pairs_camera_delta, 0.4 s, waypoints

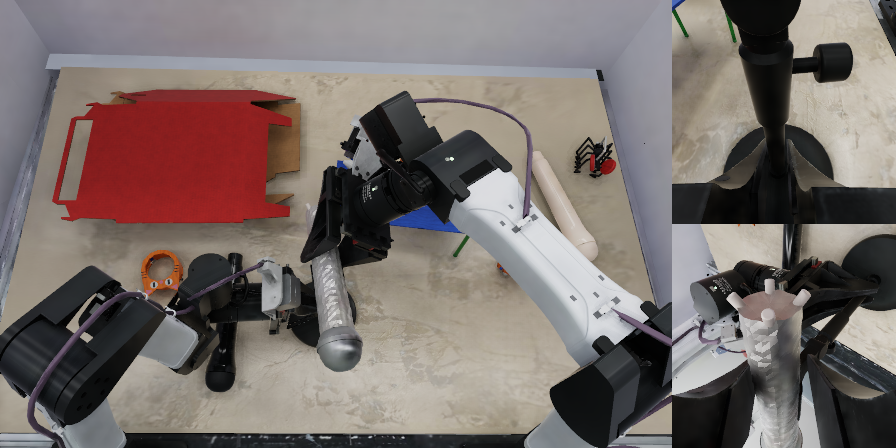R -19 40 689, -69 34 64, 73 30 62, 45. L -18 129 824, 98 -1 17, 9 91 -40, 13. Camera 862, 3 -41 -91

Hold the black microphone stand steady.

R: position x=-1 y=-10 z=-27 rotation rx=-0.6 ry=-1.2 rz=+0.3 grip=-25 | L: position x=-8 y=+20 z=+20 rotation rx=-7.3 ry=-5.8 rz=+0.5 grip=-13
